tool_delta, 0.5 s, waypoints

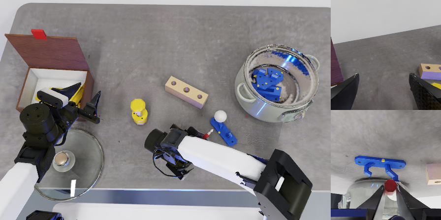R 126 793 266, 51 71 49, -71 2 71, 14. L -209 672 362, 41 27 87, 91 -1 -42, 62. Camera 882, 1 91 41, 100 -1 0

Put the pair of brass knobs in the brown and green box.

R497500499500499500486 L417598534460501511501
